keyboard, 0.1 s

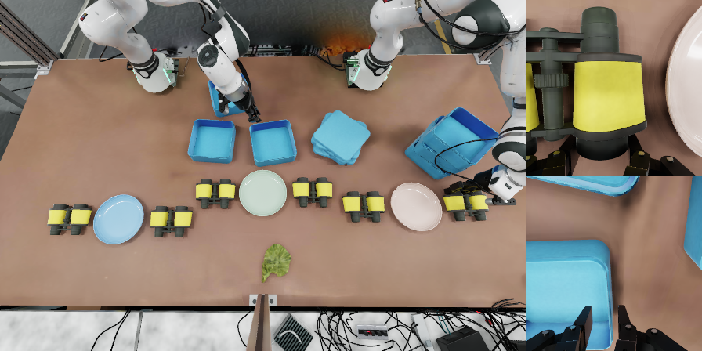R -34 823 559, 37 93 5, -15 0 99, 29. L 775 910 249, -18 98 -1, -98 -18 -1, 48. Camera 936, -1 94 33, 100 1 0

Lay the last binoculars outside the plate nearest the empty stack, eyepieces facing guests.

L> z16
